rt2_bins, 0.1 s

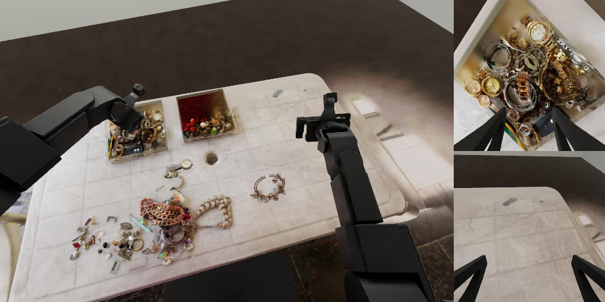R 616 -271 150, 86 -9 -50, -2 -99 15, 99. L 647 333 99, 33 5 -94, -52 -83 -22, 52. Base. Camera 217 27 650, 50 -2 -87, -2 -100 1

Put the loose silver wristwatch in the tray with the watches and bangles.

0 128 128 128 128 128 128 2 125 117 131 125 129 121 121 128 128 128
